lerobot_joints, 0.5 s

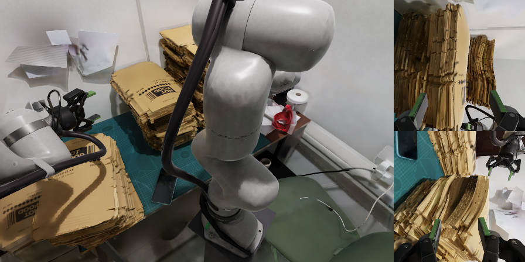R joints -104 -8 21 -146 49 83 124, 236 -538 256, 66 65 -37, 29 24 93, 60. L joints -39 23 2 -106 -114 134 45, 545 -262 298, 18 -96 -22, 5 -21 98, 91. Camera -122 4 795, 42 -55 -72, -79 -61 0
{"right_j1.pos": -103.5, "right_j2.pos": -7.8, "right_j3.pos": 20.7, "right_j4.pos": -145.6, "right_j5.pos": 49.3, "right_j6.pos": 83.0, "right_j7.pos": 124.1, "right_grip.pos": 66, "left_j1.pos": -39.0, "left_j2.pos": 22.9, "left_j3.pos": 1.9, "left_j4.pos": -106.3, "left_j5.pos": -114.4, "left_j6.pos": 133.8, "left_j7.pos": 44.5, "left_grip.pos": 100}

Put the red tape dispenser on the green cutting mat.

{"right_j1.pos": -105.0, "right_j2.pos": -5.3, "right_j3.pos": 19.0, "right_j4.pos": -143.6, "right_j5.pos": 46.8, "right_j6.pos": 80.2, "right_j7.pos": 121.6, "right_grip.pos": 66, "left_j1.pos": -37.0, "left_j2.pos": 18.4, "left_j3.pos": 3.0, "left_j4.pos": -110.9, "left_j5.pos": -110.9, "left_j6.pos": 129.9, "left_j7.pos": 43.5, "left_grip.pos": 100}
